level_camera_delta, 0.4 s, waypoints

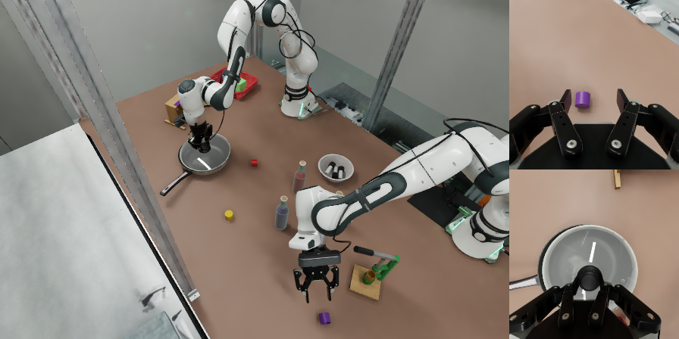R -240 1008 1006, 5 100 6, 60 -8 80, 48. L 202 982 300, 9 65 -76, -100 5 -8, 67. Camera 1100, 0 76 65, 100 0 0

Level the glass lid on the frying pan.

R498488499494500505460 L534556506478503504499
